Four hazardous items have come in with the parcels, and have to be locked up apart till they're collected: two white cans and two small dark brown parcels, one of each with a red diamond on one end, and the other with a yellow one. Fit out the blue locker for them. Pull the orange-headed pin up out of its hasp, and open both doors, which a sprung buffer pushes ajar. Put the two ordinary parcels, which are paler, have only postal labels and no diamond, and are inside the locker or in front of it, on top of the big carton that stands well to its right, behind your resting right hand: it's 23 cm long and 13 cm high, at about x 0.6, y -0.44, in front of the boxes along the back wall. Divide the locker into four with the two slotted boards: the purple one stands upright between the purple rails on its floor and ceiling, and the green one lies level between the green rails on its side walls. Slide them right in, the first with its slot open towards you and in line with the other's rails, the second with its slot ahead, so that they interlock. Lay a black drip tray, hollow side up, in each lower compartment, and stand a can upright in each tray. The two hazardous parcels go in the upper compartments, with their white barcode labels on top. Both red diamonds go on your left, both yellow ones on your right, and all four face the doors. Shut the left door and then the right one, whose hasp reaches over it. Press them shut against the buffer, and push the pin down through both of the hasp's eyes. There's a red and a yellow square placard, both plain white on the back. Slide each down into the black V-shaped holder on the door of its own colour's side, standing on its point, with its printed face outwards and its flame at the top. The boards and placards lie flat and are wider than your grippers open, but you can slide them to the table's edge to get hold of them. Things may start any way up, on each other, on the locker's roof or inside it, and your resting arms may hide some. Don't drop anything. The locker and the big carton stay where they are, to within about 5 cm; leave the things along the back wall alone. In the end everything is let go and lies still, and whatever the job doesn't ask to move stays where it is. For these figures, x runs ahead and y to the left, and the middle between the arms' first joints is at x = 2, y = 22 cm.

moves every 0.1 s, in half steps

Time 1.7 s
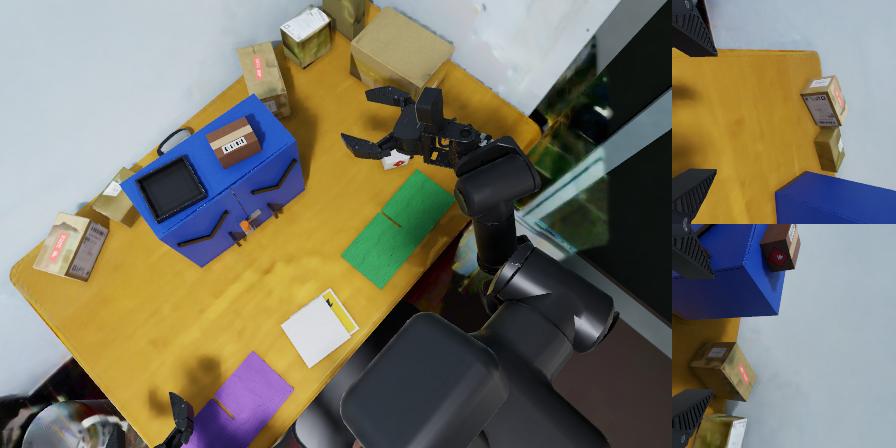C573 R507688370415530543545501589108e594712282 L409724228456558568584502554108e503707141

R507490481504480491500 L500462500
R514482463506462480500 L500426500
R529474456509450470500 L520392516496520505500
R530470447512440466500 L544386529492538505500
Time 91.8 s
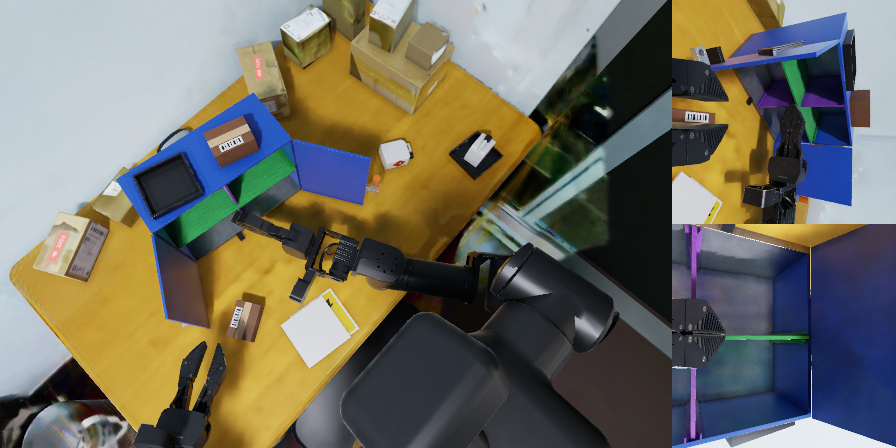C573 R446720325407500538500400501000e591713282 L443714254513537592599500486025e468672119

R493496512
hold
hold
R520498475 L504524500501502502519
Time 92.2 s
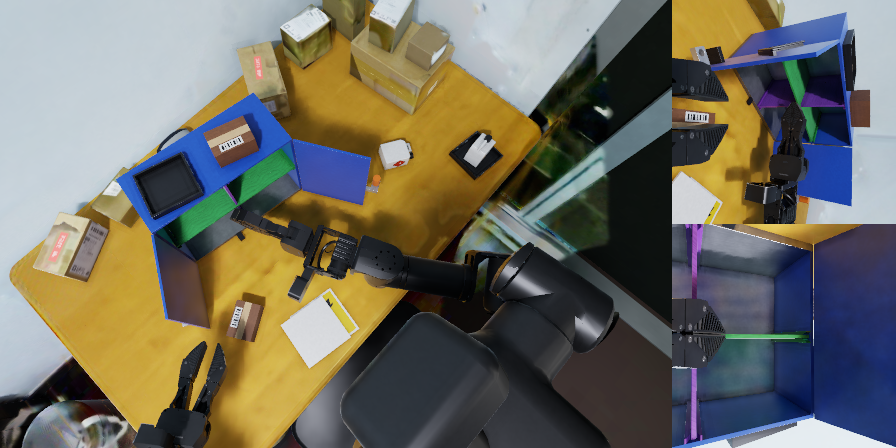C573 R446719325407500538500400500000e592713282 L443715254513537592599501486027e468673120

R542498450 L509548499501502502519
R548484453490498499514 L514576503497504499535
R547466473481494500508 L518588505493506500526
R548424512465492501517e556478524 L518596510488508500535
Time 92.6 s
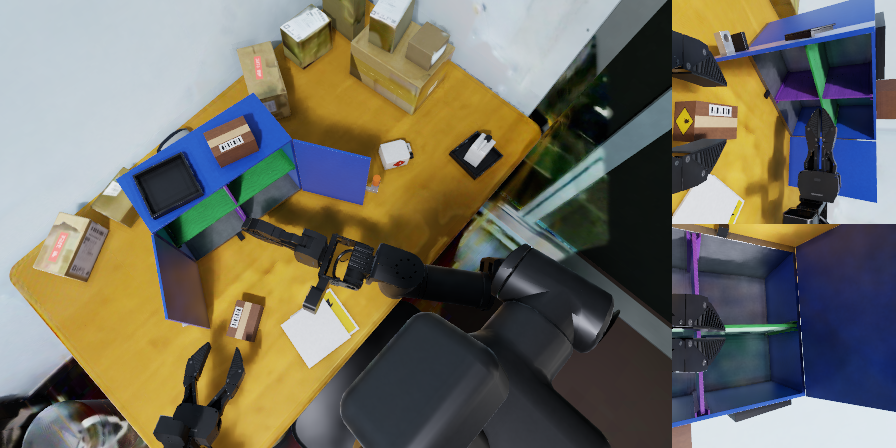C573 R455714318406505535499401512008e601711279 L446730255515540590599501483061e465676123

R552400533451492498512 L519598514484510501525
R557376549442492499523 L514580517484508501523
R562380556436494496517 L508560516485506502513e494536528
R556394569434494493525 L503528512492504503507e502524515
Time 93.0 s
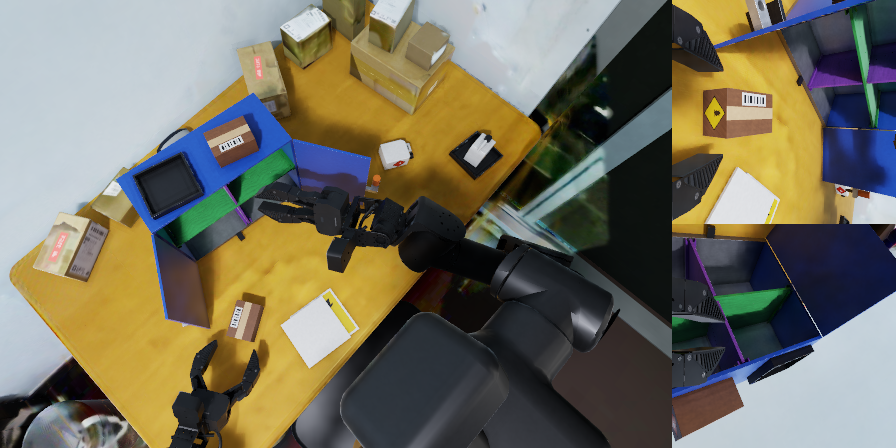C573 R466695327405524521492418556030e605708286 L448746257520550584597500478086e462682128

R547404574432492494518 L500506507
R532420584431488496524
R521430589432484498517
R504446595433476500526
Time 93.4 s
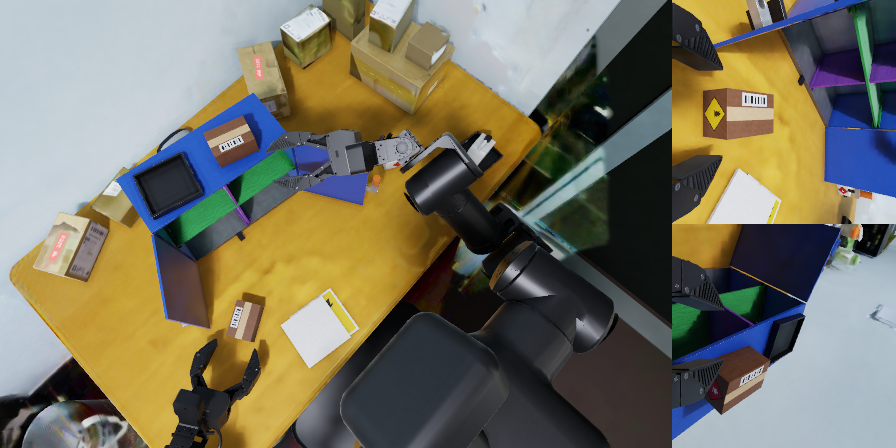C573 R471684339406534492477457587056e591707298 L448746257520551584597500477088e462683129

R487452596436472500519
R467472585441470497526e413436610
R450484567445468495518
R484488541463468498514
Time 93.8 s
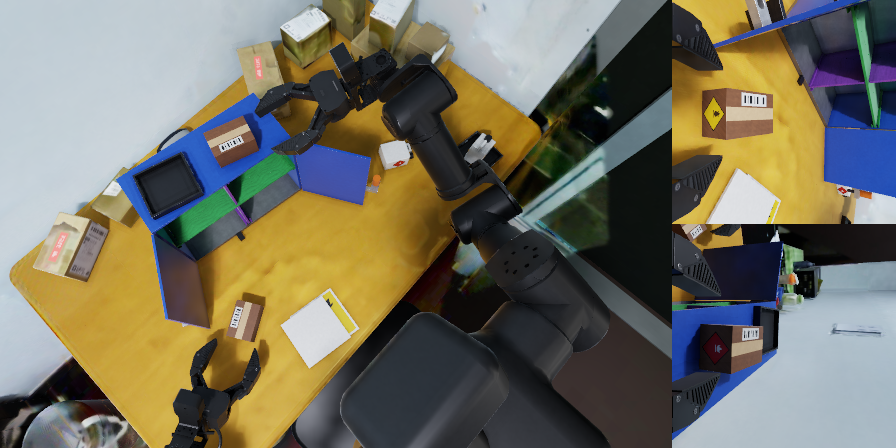C573 R466680352413526457455496589083e576696317 L448746258520550584597500477088e462683129

R521482525479470504507
R574482512485470510500
R608486502484470512500e554474525
R626498486487490509500e606506492
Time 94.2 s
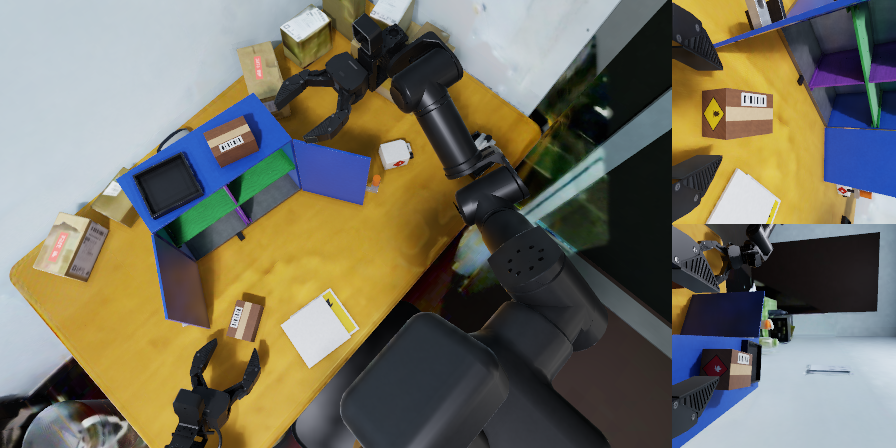C573 R482675353423512437437501578088e580691322 L448746258520550584597500477088e462683129

R631520467489506502500
R634534457493528497500
R636538468495548492500e660546367
R638552478502554485500e651526354
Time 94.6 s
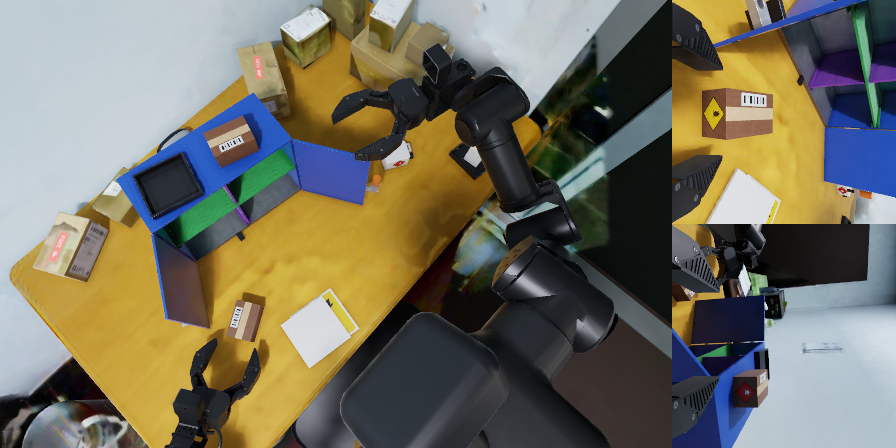C573 R507679347411511456457505590088e606699304 L448746258520550584597500477088e462683129

R636570487507554474500
R626586493511548469500
R619592497513544465500
R593582497511534469500
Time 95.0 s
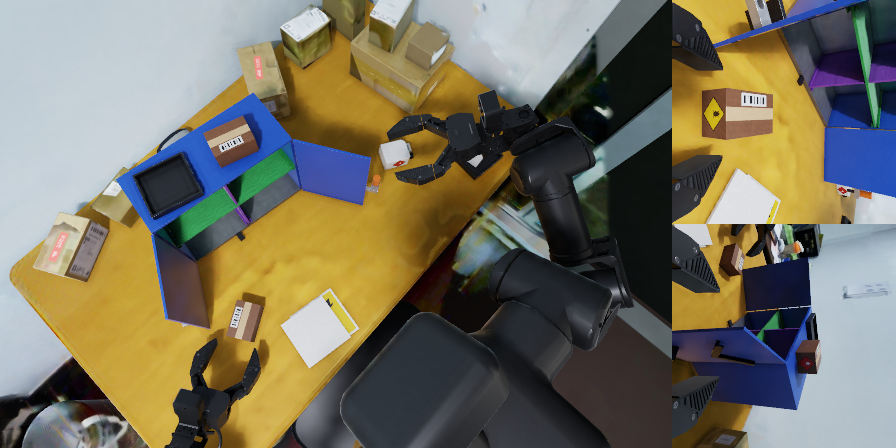C573 R531695347406532489489503599088e624699278 L448746258520550584597500477088e462683129

R571566495509524473500
R536536496505512485500
R512512497
hold
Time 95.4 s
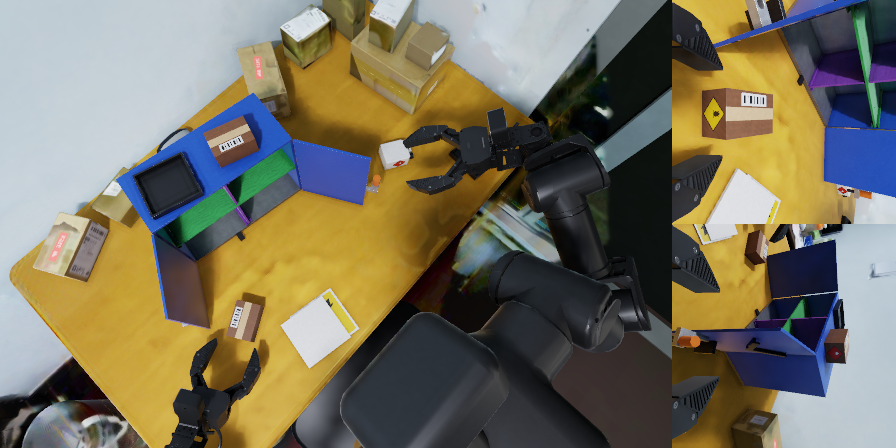C573 R538701346409540497497500600088e627697269 L448746258520550584597500477088e462683129

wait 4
L504506510
L507512519
L510520534
L509526544
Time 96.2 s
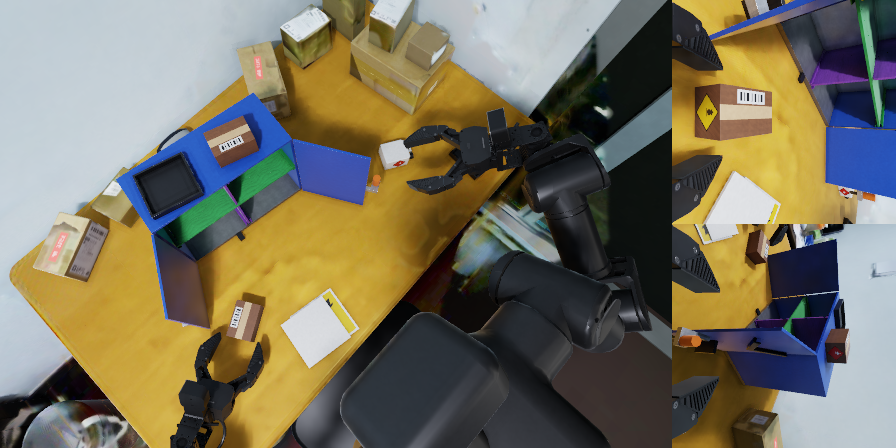C573 R538701346409541498497500600088e627697269 L450749262520550584597500477088e462687132

L506516532502500499460
L502504511502500499460
L497500499500498500460
L499500498500498500463
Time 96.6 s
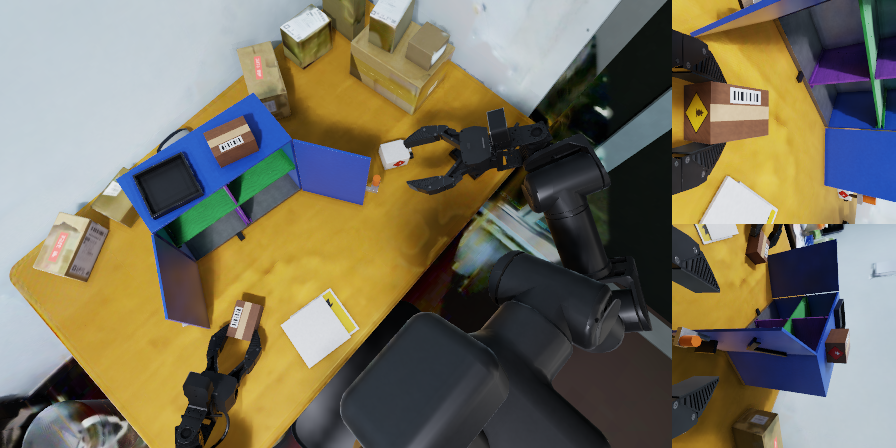C573 R538701346409541498497500600088e627697269 L450750265520550585597500478058e463690135

L499500498500500500471
L500500500500500500471
L500500500500500500471
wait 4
L501470502499498498490
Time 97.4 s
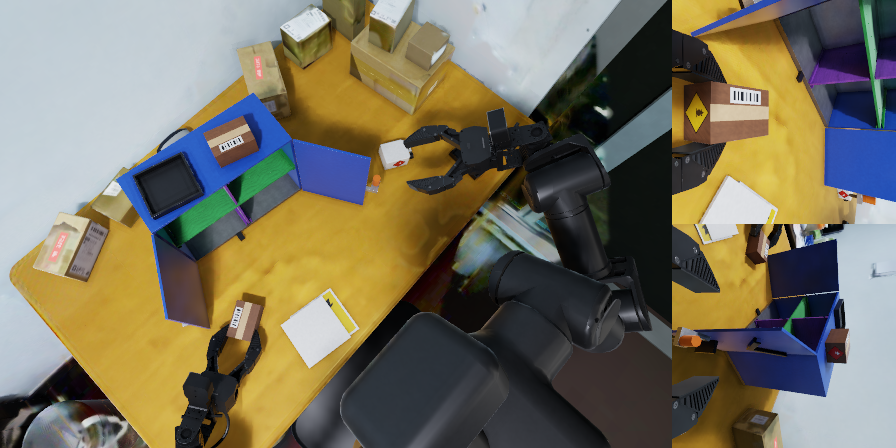C573 R538701346409541498497500600088e627697269 L450750265519550584598499478058e463690134

L504438502496496498490
L522418519491486489490
L543418534483474477490
L557414549482474476490
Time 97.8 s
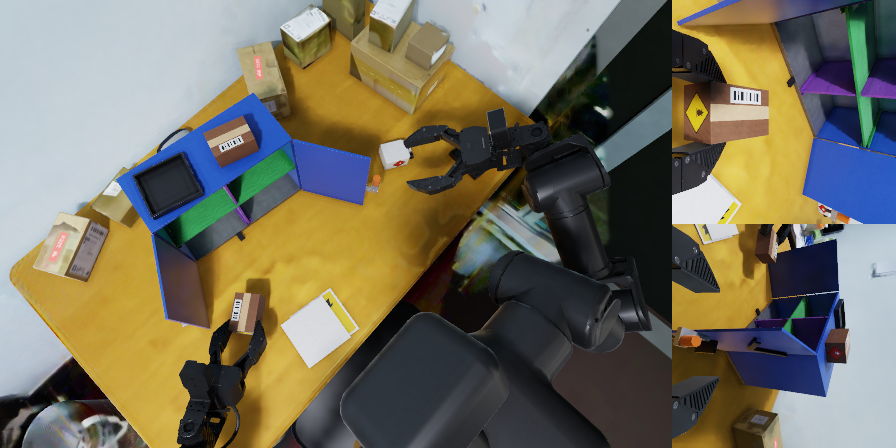C573 R538701346409541498497500600088e627697269 L456737269514557581599485494058e461689136

L550408560484474482490
L534410568487480491490e504594618
L524412570490488499490e494586651
L510422572492490505490
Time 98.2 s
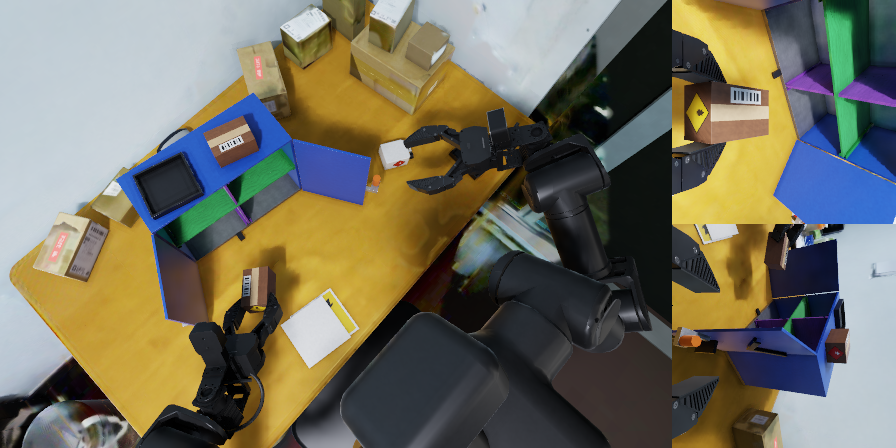C573 R538701346409541498497500600088e627697269 L463722281507566575597478510058e461703158

L505432571492492510490
L506446569490490514490
L507456571487488517490e423454599
L521468577487480520490e433450600
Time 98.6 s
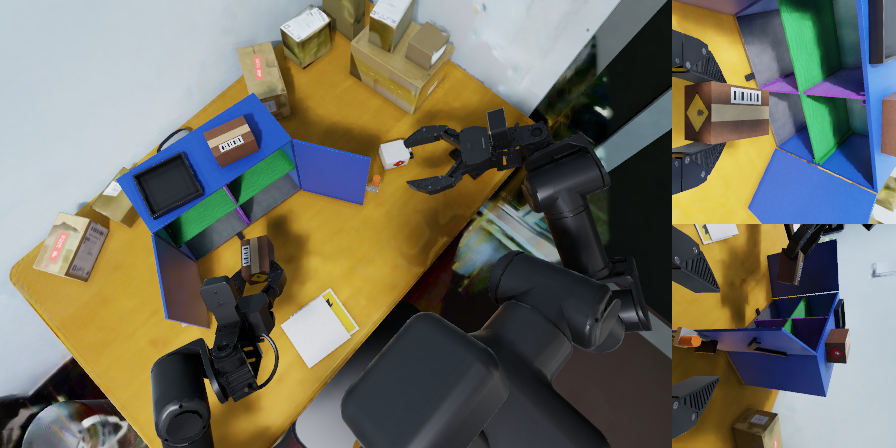C573 R538701346409541498497500600088e627697269 L464712295492571570597489523058e453703183

L525478577486474523490
L545488578495476518490
L543494579504474517490e468448584
L545504578515474516490e484466557
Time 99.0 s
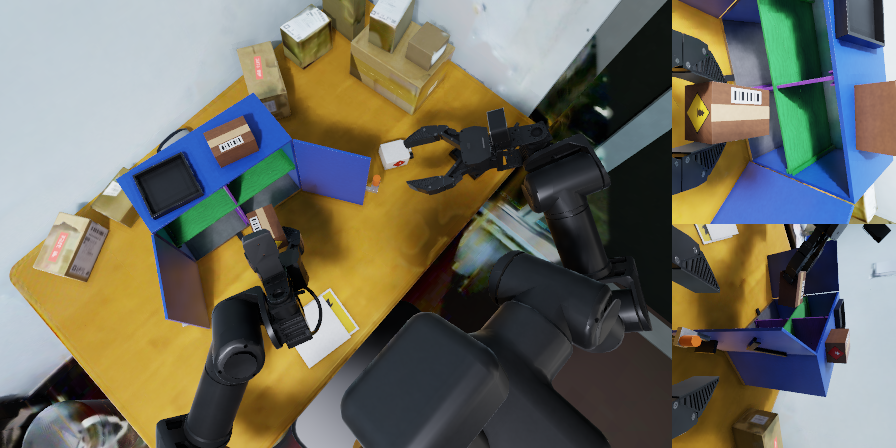C573 R538701346409541498497500600088e627697269 L469709311468569565590501543058e451699201

L535506582527478521490e531508549
L549518573529486512490
L538520563530486509490
L526518533515494505490
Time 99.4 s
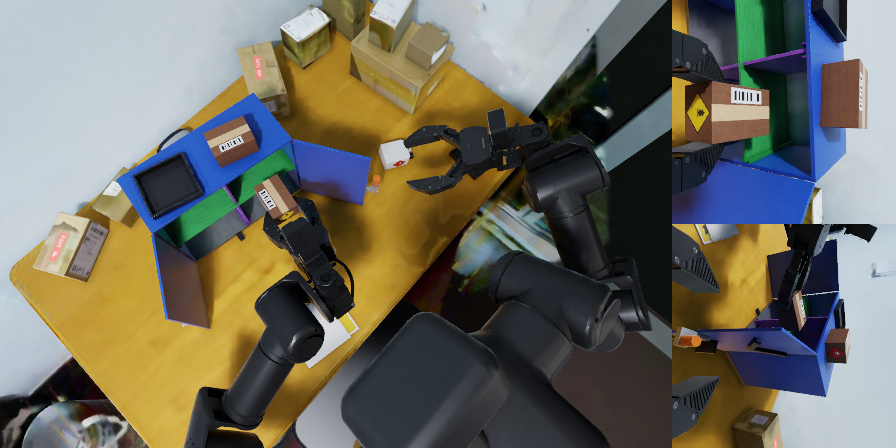C573 R538701346409541498497500600088e627697269 L476709326453550573584500554058e458702208

L516516506
hold
hold
hold
L490500514
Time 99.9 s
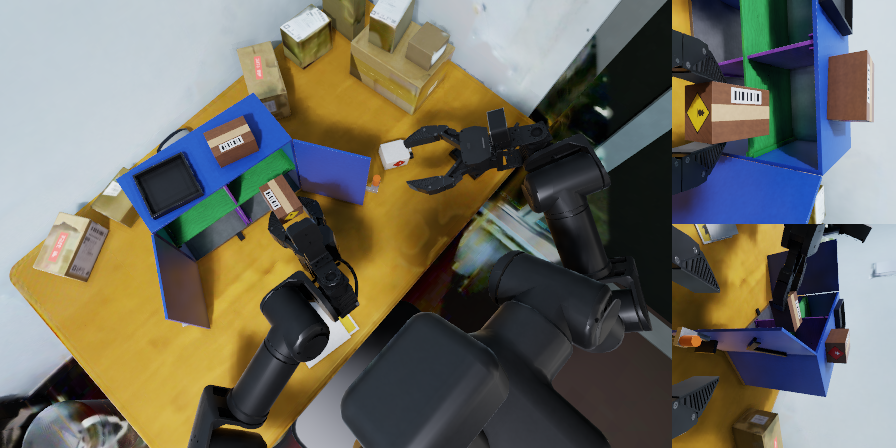C573 R538701346409541498497500600088e627697269 L477711327453550573584500554058e459702209

L481500526
L464496547
L453496561
L440496569
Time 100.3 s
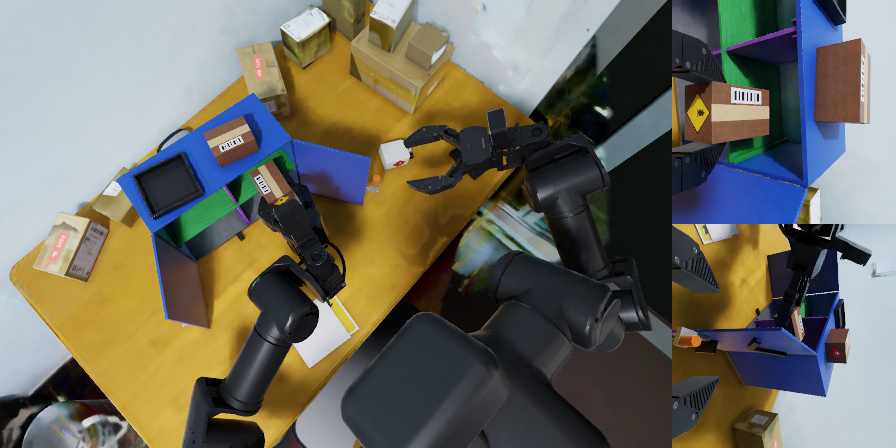C573 R538701346409541498497500600088e627697269 L470711336454550573585500553058e458699214

L437498573
L438498570
L440496566
L463510538
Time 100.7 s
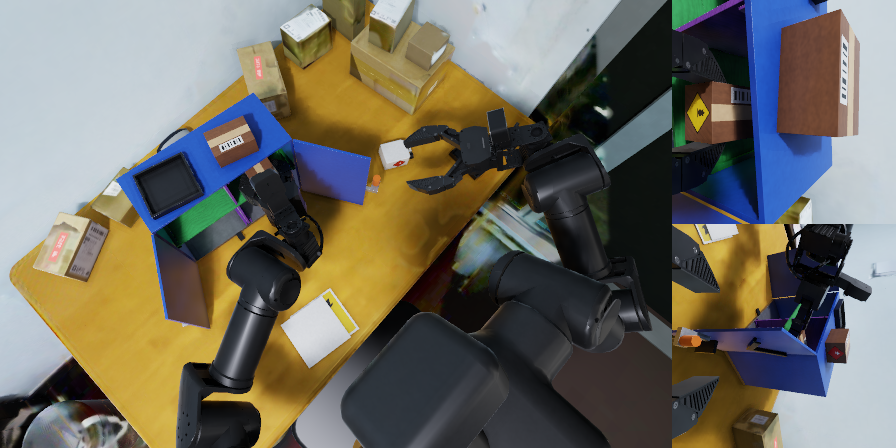C573 R538701346409541498497500600088e627697269 L459711350454550573584500554058e457694221

L484522512
L502522499
L503512498
L502502499500500500531
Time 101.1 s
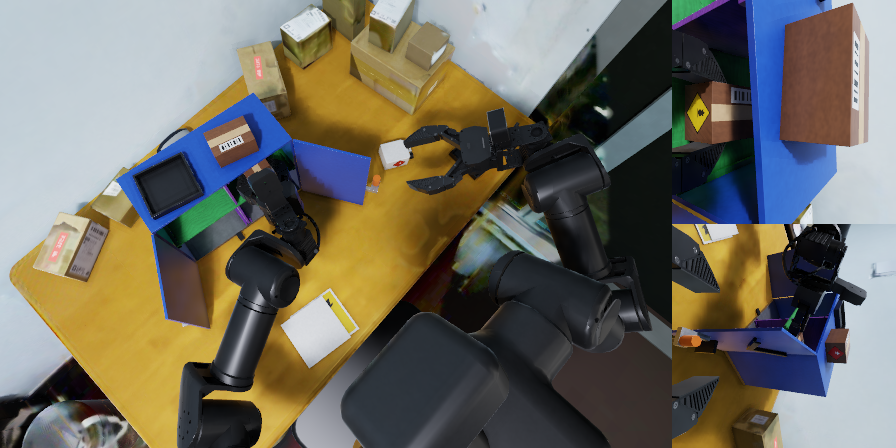C573 R538701346409541498497500600088e627697269 L458714350453550573584500554059e457694221

L502502499500500500531
L502502499500500500528
L502502499500500500514
hold
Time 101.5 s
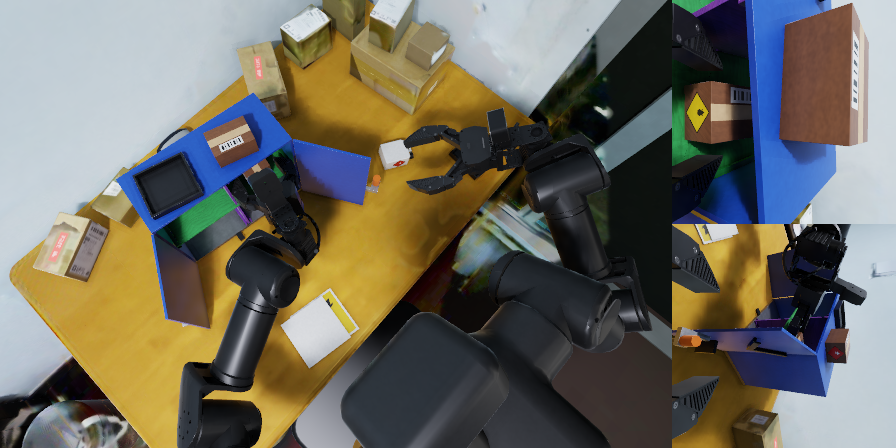C573 R538701346409541498497500600088e627697270 L458713350453550573584500554088e457694221

hold
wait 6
R468484502497492502500 L521494473
R436468500495486503500 L543488444
R404448497496480505500 L539478423504512500496
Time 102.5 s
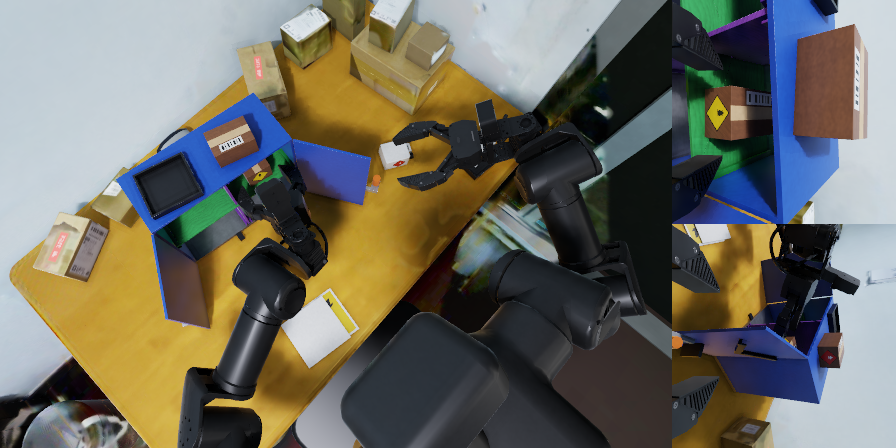C573 R529698346409539491492503600088e625697278 L463712343454549574585500553088e456696216

R388438495495478508500 L525466413509522499500
R380434498496476509500 L492446401512526500488
R380438501496476509500 L482430400514530500490
R377444507499476510500 L444412412514520503483
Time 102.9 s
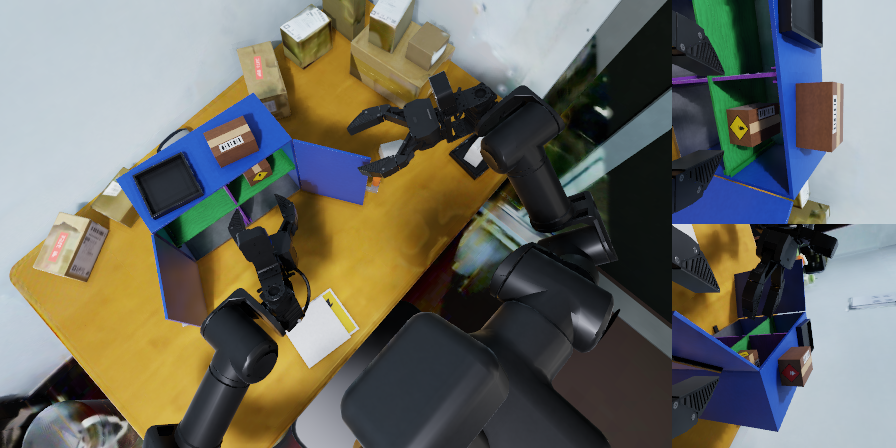C573 R506686346409534476476505597088e615696301 L461702324469544584593496537077e443693194

R375450513502478511500 L428406425510512505487
R374458521504478510500 L405396456508498509482e462456444
R374466526504476510500 L392398479506488510488e475464483
R375480530503480508500 L383402503505480508482
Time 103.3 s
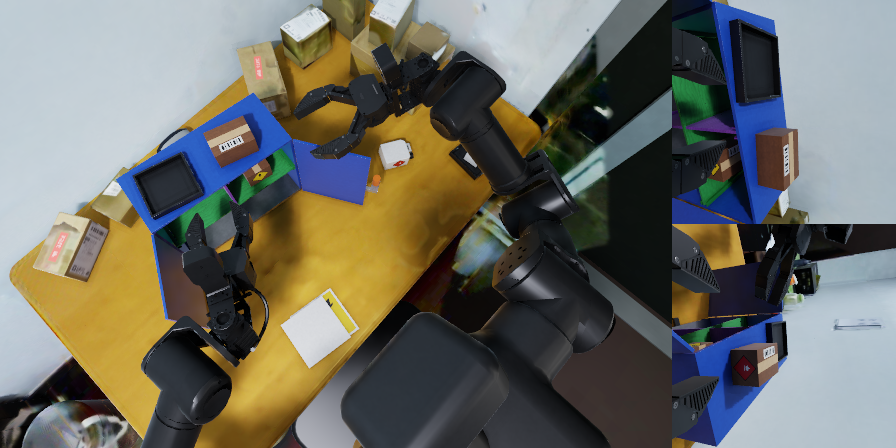C573 R481679351412528462461501592088e598691319 L443684316465539585592499538059e435685184

R376490532502482506500 L375410516503476508486
R395496522500486504500 L385428521502482503477
R417500515499492503500 L390446518502486499482
R457500506 L407486507495490496479
